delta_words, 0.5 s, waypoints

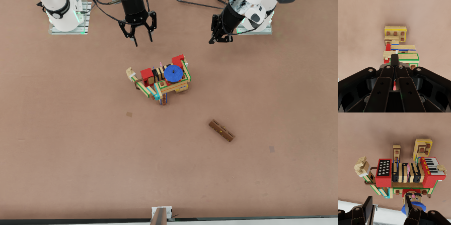R -87 736 536, 20 84 -50, 93 -1 36, 57. L 183 754 553, -34 94 -10, 35 3 -94, 1. Camera 1050, 1 95 32, 100 -2 0

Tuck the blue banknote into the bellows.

R right 1 up 1 near 1 close 1 L right 0 close 1
